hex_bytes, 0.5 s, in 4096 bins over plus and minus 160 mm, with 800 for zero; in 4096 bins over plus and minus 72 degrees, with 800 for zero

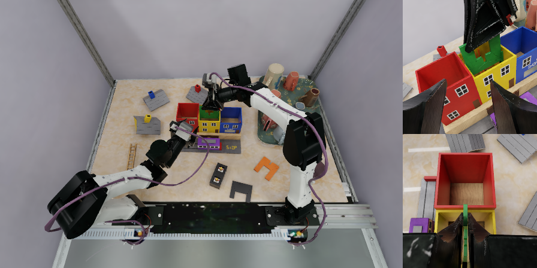R -13 678 522, -92 39 6, 7 1 100, 5. L -62 662 424, 51 -7 86, 85 23 -48, 52. Camera 863, -3 87 50, 100 3 0

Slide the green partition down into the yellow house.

5437A88FC8257CB852FFF800800800800800800695
